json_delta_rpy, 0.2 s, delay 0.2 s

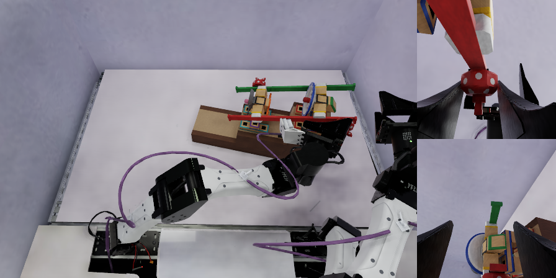R 283 -398 330, 97 -24 1, -7 -35 -93, 78. L 255 -311 280, 83 -55 5, 6 19 98, 42. Camera -110 32 836, 51 2 -86, 1 -100 -2

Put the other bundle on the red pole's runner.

{"right": {"position": {"x": -22.6, "y": -10.3, "z": -15.7}, "rotation": {"roll": -0.5, "pitch": 2.7, "yaw": -7.2}, "grip": 0.96}, "left": {"grip": 0.00}}
